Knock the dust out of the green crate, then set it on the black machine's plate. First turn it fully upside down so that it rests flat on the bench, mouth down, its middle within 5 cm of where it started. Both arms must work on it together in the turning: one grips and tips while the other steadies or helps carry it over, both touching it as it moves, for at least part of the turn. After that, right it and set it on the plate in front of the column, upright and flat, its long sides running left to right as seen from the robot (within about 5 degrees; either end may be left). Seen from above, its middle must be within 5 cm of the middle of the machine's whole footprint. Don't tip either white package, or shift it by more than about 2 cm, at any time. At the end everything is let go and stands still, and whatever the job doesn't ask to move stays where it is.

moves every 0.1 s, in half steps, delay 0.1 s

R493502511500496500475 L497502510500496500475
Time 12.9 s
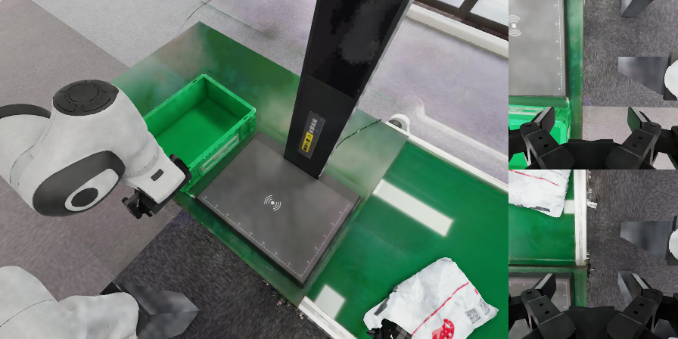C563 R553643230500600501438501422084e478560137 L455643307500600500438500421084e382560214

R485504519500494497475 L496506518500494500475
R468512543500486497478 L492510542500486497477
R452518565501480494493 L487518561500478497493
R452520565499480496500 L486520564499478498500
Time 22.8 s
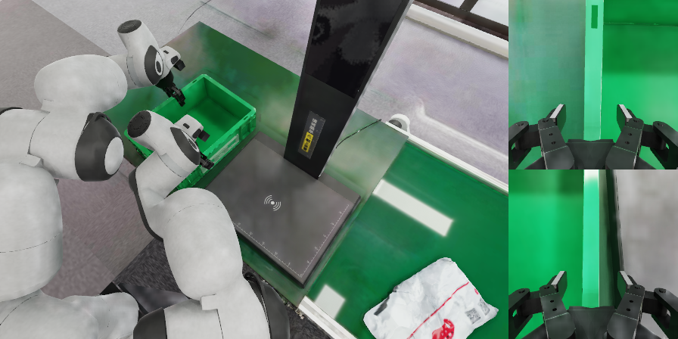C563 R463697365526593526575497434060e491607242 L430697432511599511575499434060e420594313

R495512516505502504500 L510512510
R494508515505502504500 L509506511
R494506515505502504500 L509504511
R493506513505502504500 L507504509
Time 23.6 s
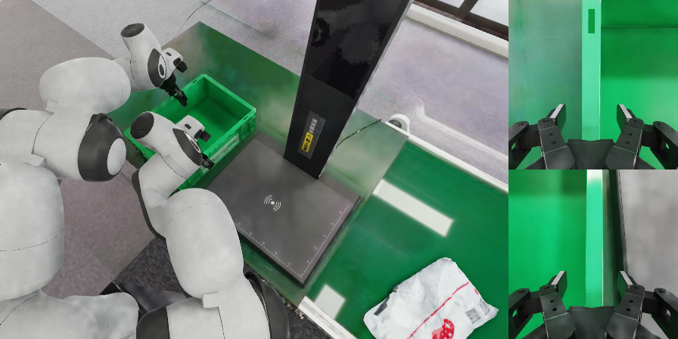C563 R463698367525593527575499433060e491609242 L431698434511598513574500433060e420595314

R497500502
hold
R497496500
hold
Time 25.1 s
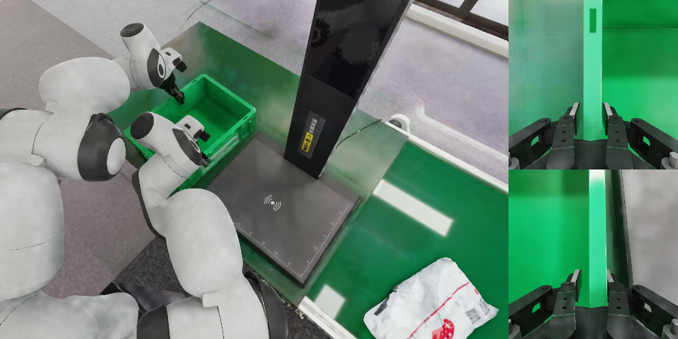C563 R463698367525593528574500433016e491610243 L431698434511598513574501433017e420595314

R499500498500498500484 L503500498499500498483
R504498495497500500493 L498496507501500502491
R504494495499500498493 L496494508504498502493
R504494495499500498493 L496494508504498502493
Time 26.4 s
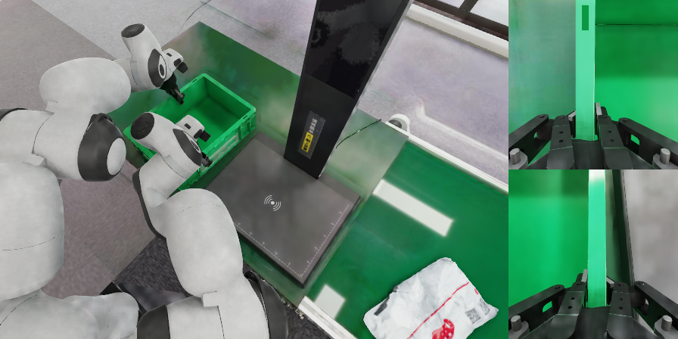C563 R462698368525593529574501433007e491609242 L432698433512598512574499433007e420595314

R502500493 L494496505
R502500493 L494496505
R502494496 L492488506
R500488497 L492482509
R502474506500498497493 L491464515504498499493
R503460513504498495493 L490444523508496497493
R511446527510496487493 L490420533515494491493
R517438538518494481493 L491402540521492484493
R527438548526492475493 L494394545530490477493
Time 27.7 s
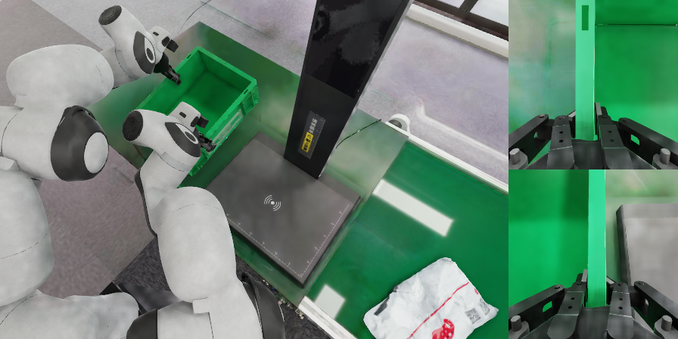C563 R468683379536580549579502439007e489607241 L434676442526591533578500438007e416586309

R525476532522496480493 L494434525527492479493
R525474532526494478493 L490428520531492478493
R526470533530492477493 L487422515534490476493
R525472532536490475493 L478416504540488474493
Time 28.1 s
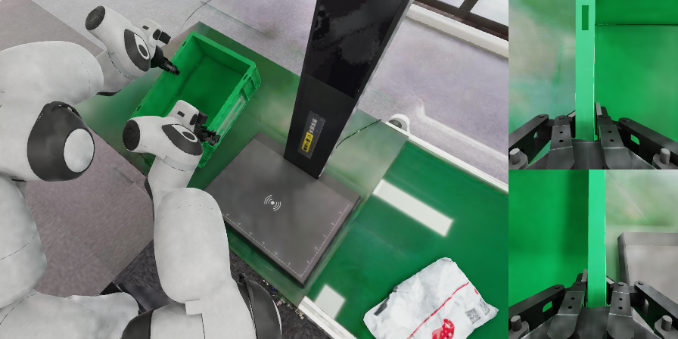C563 R472679385542569559581501441007e487607241 L434668445533583544580500441007e413581306

R520478525539488475493 L468418492543486474493
R514484515539486475493 L459424476543484477493
R508488507538486478493 L452430464543484477493
R506488505538486478493 L450434458541482478493
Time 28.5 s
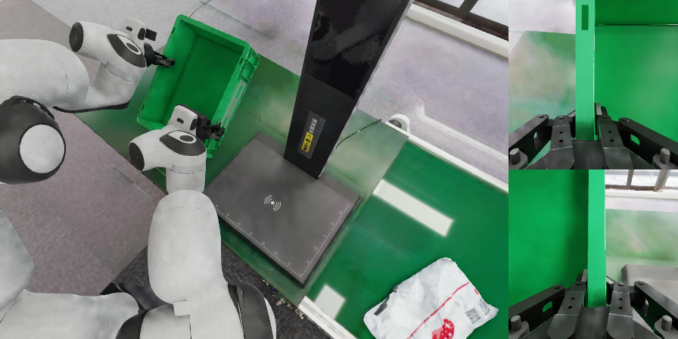C563 R475675390546548575585500448007e485607240 L431659444540566563585499447007e406576301

R505488504538486478493 L452436458538484480493
R503490500527490486493 L463446468530488487493
R500494497529490488493 L465450464532490485493
R502496496532490485493 L462450458536490485493
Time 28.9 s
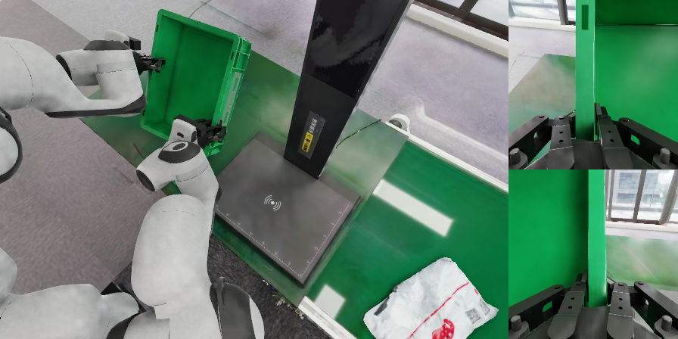C563 R475674391545531584589499453007e480606239 L426654438540551576589499454007e399570296

R500502487539490482493 L460454442544492481493
R494508479542492482493 L456456433546494482493
R488508481536496487493 L460458445540496486493
R485512481531498491493 L457464448537496489493
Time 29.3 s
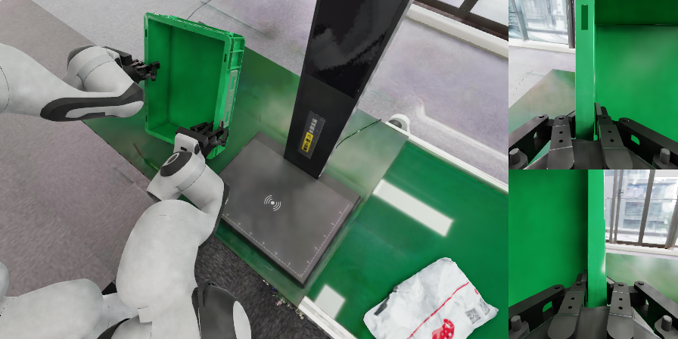C563 R476675389542512590591498458007e476607238 L422653430541534585590498457007e397566290

R489510486528498491493 L462464451534496491493
R496508488527498492493 L468464456533496490493
R498508491523498494493 L473466462529496492493
R498510494522498496493 L477468467528496493493
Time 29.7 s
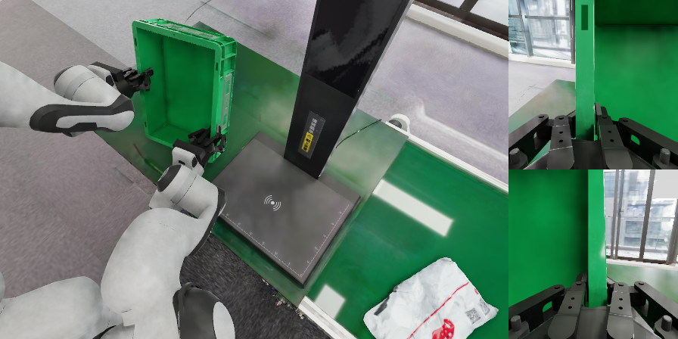C563 R475676386541501591591498459007e471608237 L419653424541524588591497458007e396563285

R496510495519498498493 L478468474526496495493
R495508496518498496493 L479468476525496496493
R495508496516498498493 L478468479523496497493
R496508498514498499493 L480468480522496498493
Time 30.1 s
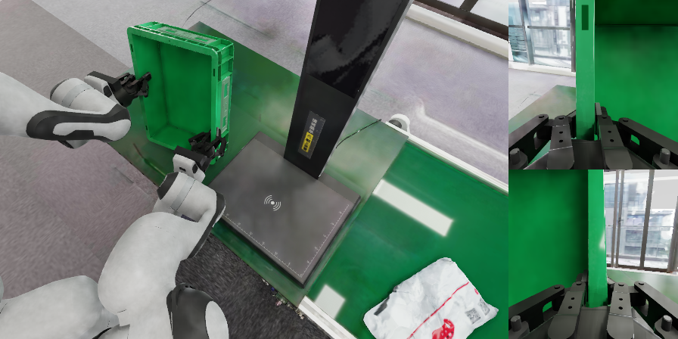C563 R474678384541495591591498459007e469610236 L417654421542518589591497458007e395563284

R496508498514498499493 L481468482522496498493
R496510498514498499493 L481470482522496498493
R496506501513498500493 L482468486519496498493
R497506502510498500493 L483468491517496499493
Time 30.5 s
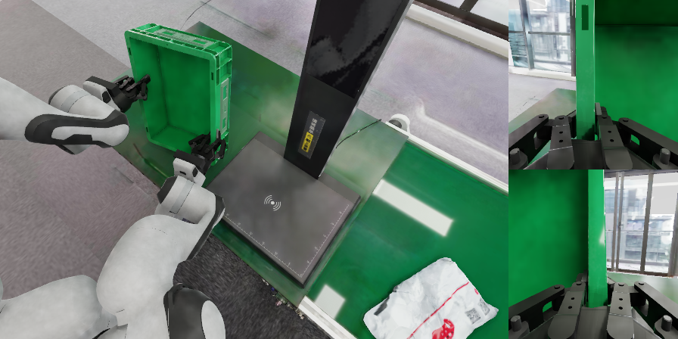C563 R474679384540491591591498459007e469611236 L417655419542515590591497458007e395562283

R497504502508498501493 L484468492516494501493
R498504504507498502493 L485468494513494500493
R498504504507498502493 L485468494513494500493
R498504504507498502493 L486470495513496500493
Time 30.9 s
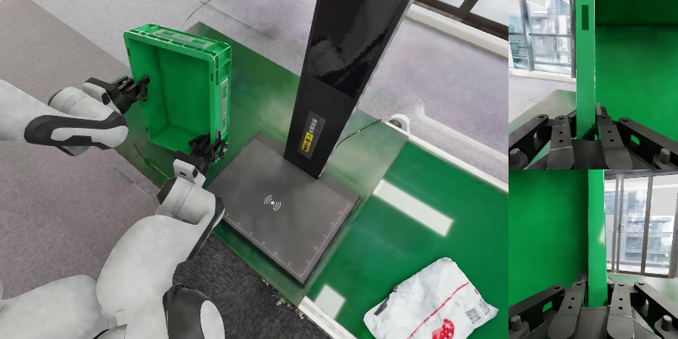C563 R474679384540491591592498460007e468612236 L416655419541514590591497458007e395562283

R498504504507500502493 L486470495513496500493
R498504504 L487472500512498499493
R499506506 L488478504507498499493
R502506506 L491482507507498499493
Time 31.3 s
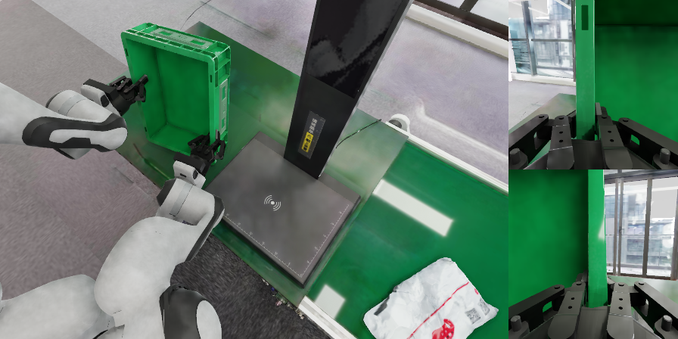C563 R473679383539488591592500460007e467613236 L416653417541511591591500459007e395561282

R504508505 L493484508
R505508504 L495488506
R505510504 L495488506
R505508504 L495488506
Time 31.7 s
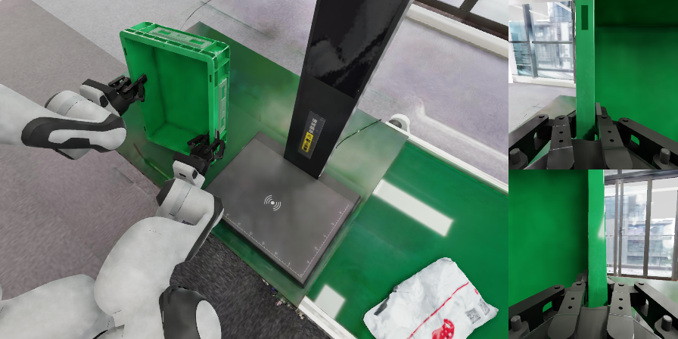C563 R473678384539487591592500461007e467613236 L415652417541510591591500459007e395561281

R505508504 L495490506
R507510502 L495490506
R507510502 L495490506
R507510502 L495490506
R507510502 L495490506
R507510502 L495490506
R507510502 L495490506
R507510502 L495490506
R507510502 L495490506
R507510502 L495490506
R507508502497502500540 L495490506
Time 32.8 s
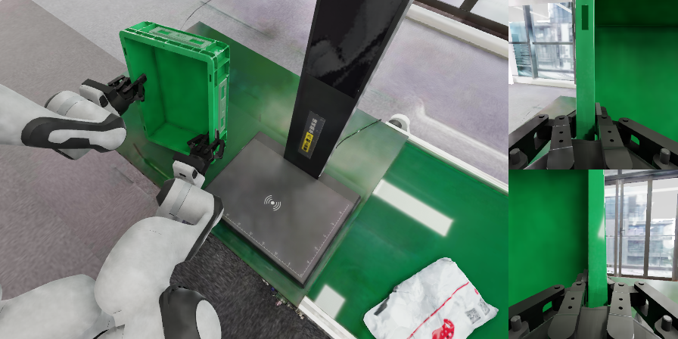C563 R473678384539487591592500461007e467613236 L415652417540510591591500459007e395561281

R507508502497502500540 L496490508
R507510502497502500540 L495490506
R500512500496500501531 L503490508
R494514499496500501519 L511490507
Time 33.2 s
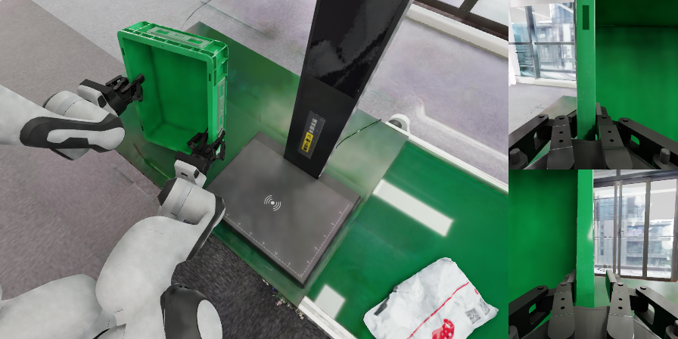C563 R475678384540487591591501460045e467613237 L413652417539510592592502461007e395561281

R489512499496500501507 L516490505
R486512498 L519490505501502494493
R486510498 L519492505498502494493
R487510500 L518494504498502494493
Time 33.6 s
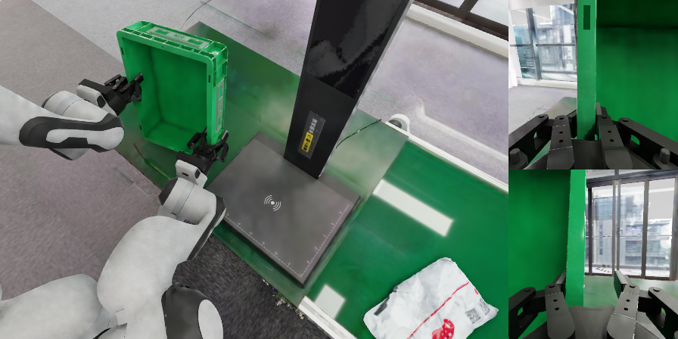C563 R475678384541487590591501459052e468613237 L413651418539509592592502461007e395561281

R487508500 L515494503498502494493
R488506501 L511498501
R491502502 L509504498
R494500502 L506506498
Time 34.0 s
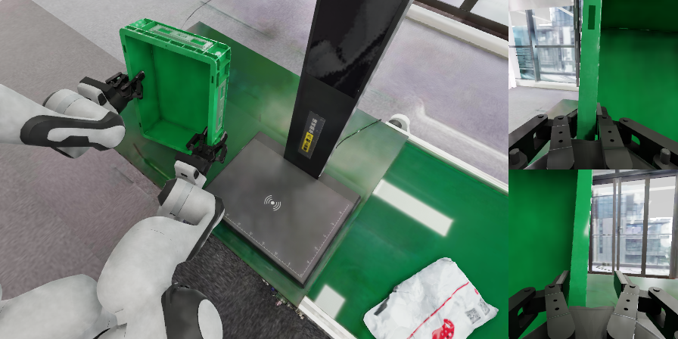C563 R474679384540488591591501459052e468614237 L414650419539508592592501460008e395561281

L505506496
L505506496
R497498492497496500500 L502506496
R495496486496492501500 L502506496
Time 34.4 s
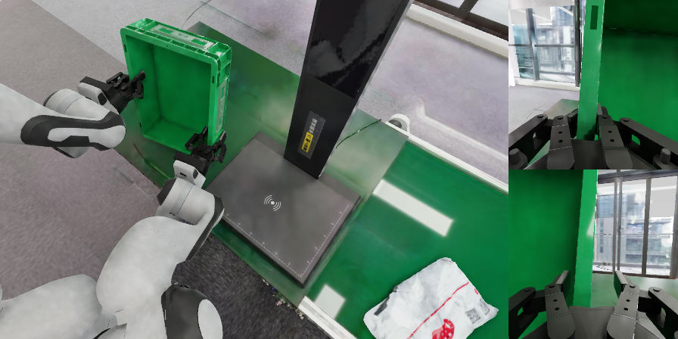C563 R473680384540489591592500460052e467613236 L415650419540508591592500460009e395561281

R486488465491484502500 L500506497
R478478446487474503500 L500506497
R489464420482472504500 L498508491501502502491
R506452397479474506500 L496508485503502500491
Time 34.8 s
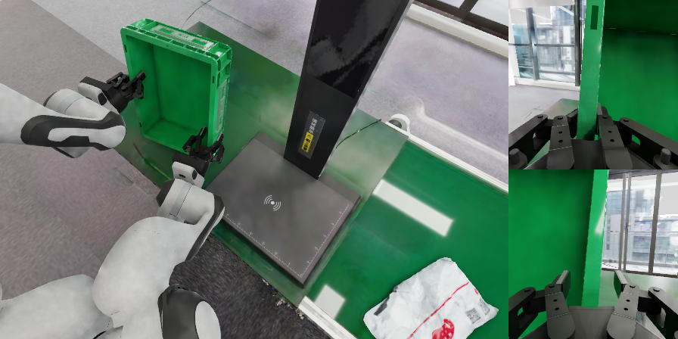C563 R469680382532493595595498468052e467608234 L415650419540508591592499460009e395561281

R535446389479484509500 L492508473509502498491
R557446387482492509500 L486510463512502496491
R563454398485498509500 L484508459515502496491
R567458404488502507500 L477508454518500496491
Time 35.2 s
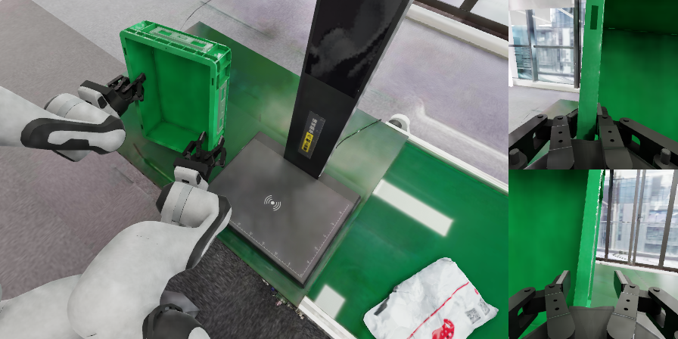C563 R475672372528501596596497472052e469593228 L414652416541505591591497460009e394561281

R570462410488504507500 L476504450522500498491
R568464414489506506500 L475504448522500498491
R552472429491502505500 L480502458518500501491
R545474434492502503500 L481504459518500501491
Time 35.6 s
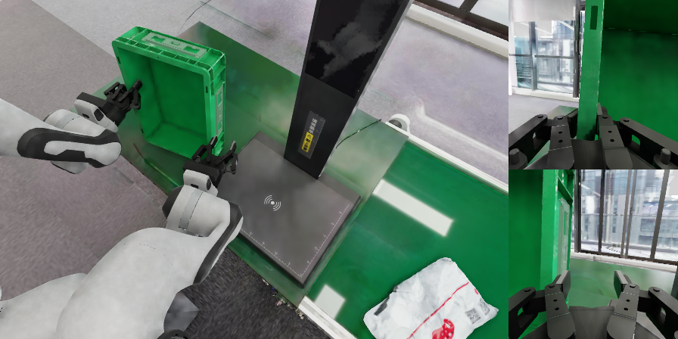C563 R485667364532506594595498468052e473583223 L412653410540496591591496459009e393561281

R537478441494500502500 L483504462518500501491
R534480443494500502500 L483504462518500501491
R532482447494500502500 L483506465516500501491
R527482451493500501500 L483508472516500501491
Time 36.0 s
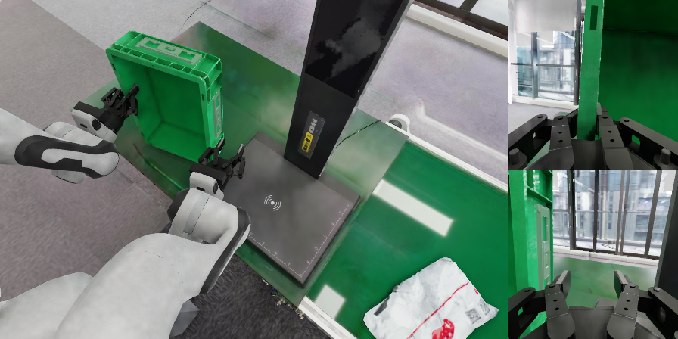C563 R490665360535508593594499465052e475578220 L410653406540490591591497460009e392561281

R518486458 L487506480512500503491
R515488461 L488508481512502503491
R515490463 L488508481512502503491
R516490462 L488510479514502502491
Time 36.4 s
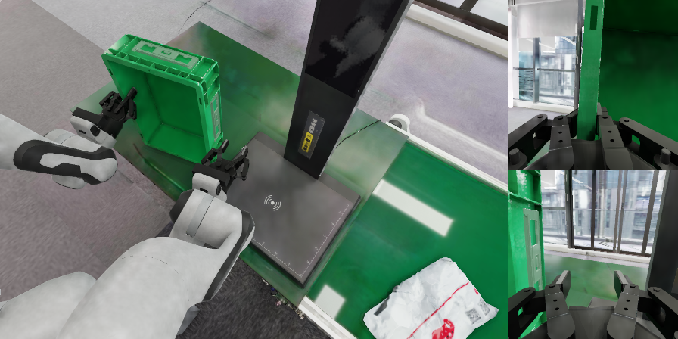C563 R492663358536509593593498464052e477576218 L409653404539487591592497460008e391562281

R519490462496498501500 L487512477514502502491
R515490463 L490510480514502502491
R510492467 L492510483512504503492
R507494469 L495510484511504504492
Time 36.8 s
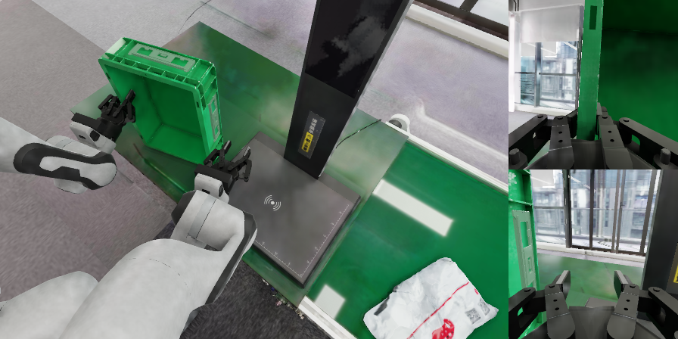C563 R494662357537510593593498463052e477575217 L407654402538483591592497461008e389563282

R503496472 L497508487511504504492
R503496472 L499506488509504505492
R505496474 L500506490508504504492
R503496475 L500504490506504505492
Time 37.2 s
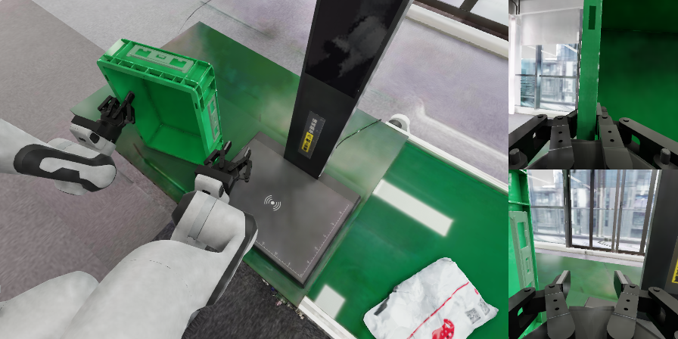C563 R494662356536510593593497464052e478574216 L407655401538482591592497461008e389563283

R502498480 L500504490506504505492
R501500489 L500504490506504505492
R499502496 L500506490506502505492
R498504501 L498508494
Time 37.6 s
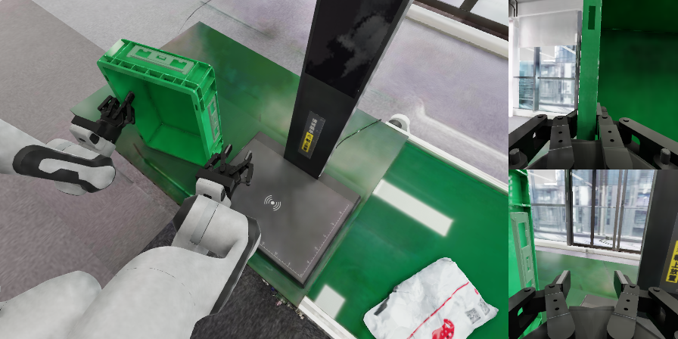C563 R495661353535511593594497465052e479572214 L407654401539480590591499460008e388563283

R496504505 L499506496
R498504507 L500504497
R498504507 L504502499
R501504507 L504502499
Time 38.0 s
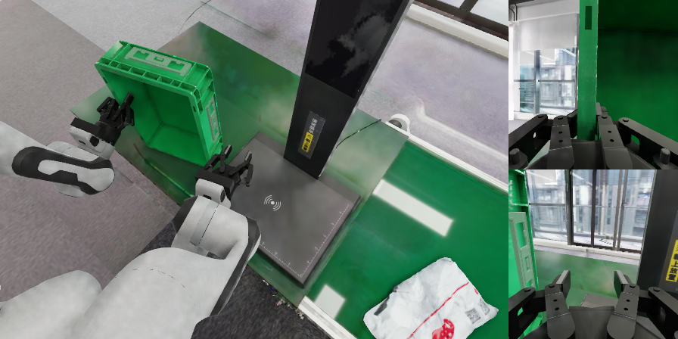C563 R495661352535511593594498465052e480571214 L407655400539480590592500460008e387564284

R501502507 L504502499
R501502507 L504502499
R501502507
R501502507
R499502506
R498502507
R498500507
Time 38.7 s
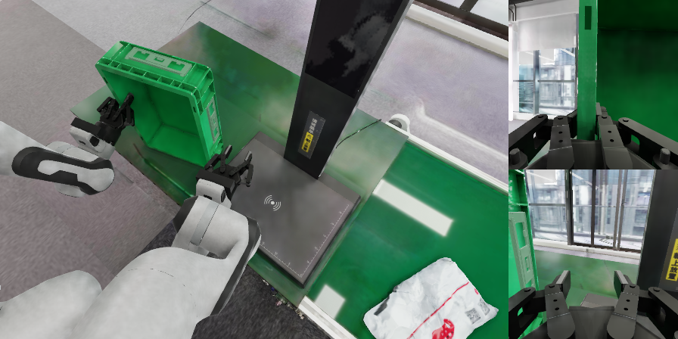C563 R495662353535511593594498465052e480572214 L407655400540480590592501460008e387564284

R499500506
hold
hold
hold
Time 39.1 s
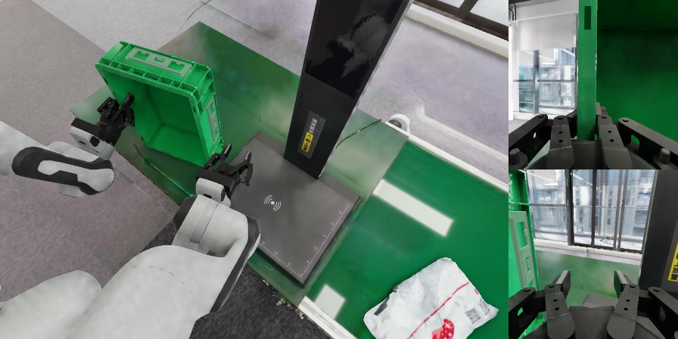C563 R495662354535511593594498465052e479572215 L407655400540480590591500460007e387564284

hold
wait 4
L498498501499500498540
L498498501499500498540
L498498501499500498540
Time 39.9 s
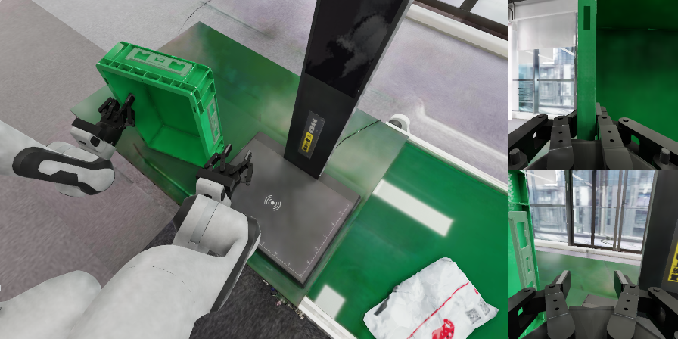C563 R495662354535511593594498465052e479572215 L407655400540480589591500459020e388564284

L497500500500500500532
L494504499500500500519
L494508499498498501507
L494508499
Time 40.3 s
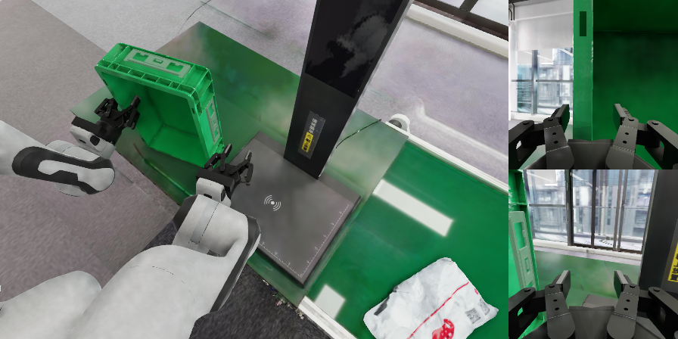C563 R495662354535511593594498465052e479572215 L408654400540480589591500459052e388564283

L494508499
L494508499
L494508499
L494506499
L497506500
L497504500
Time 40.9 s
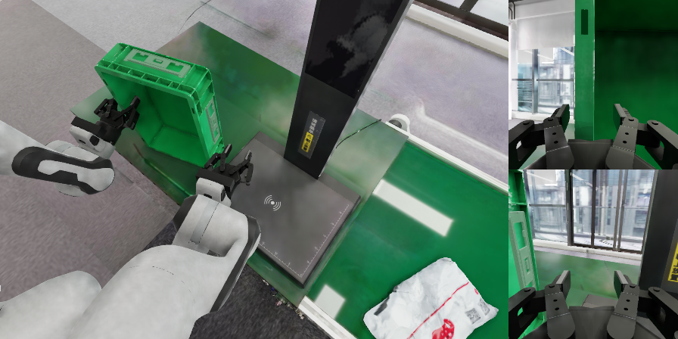C563 R495662354535511593594498465052e479572215 L407655400540481590591500459052e388564283

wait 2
R504498492 L494504489
R510498487498504501500 L491506479
R526494472497506500500 L482504458497504500500
R540492456496510501500 L476498440496508498500
R558486437494514502500 L473482427488516494500
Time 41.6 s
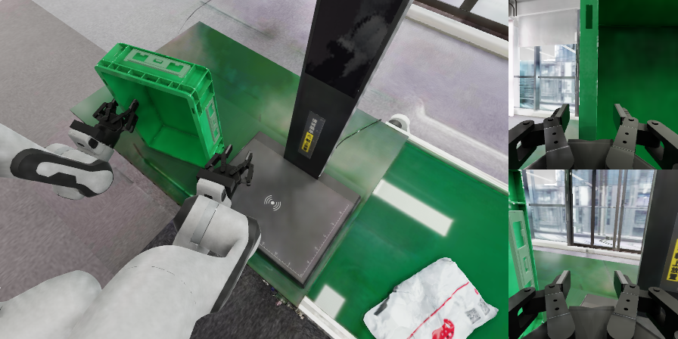C563 R496662352536511593593498464052e480571214 L405658397540483590591499459052e387563282

R569482423491516502500 L471464421480522490500
R576478415491518502500 L475444426471530489500
R578476411488518501500 L480432432465534491500
R577476410487518500500 L485426438463534491500
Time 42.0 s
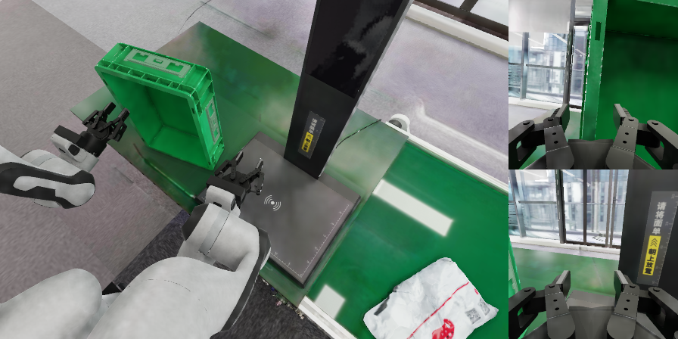C563 R507660342542515590591498458052e485566208 L399654387552493585584487447052e390558272

R576478408487518500500 L489426443460532491500
R574480409487520500500 L497424447457526488500
R574482409487520500500 L505424451455522487500
R572482411487518500500 L516416459452512487500
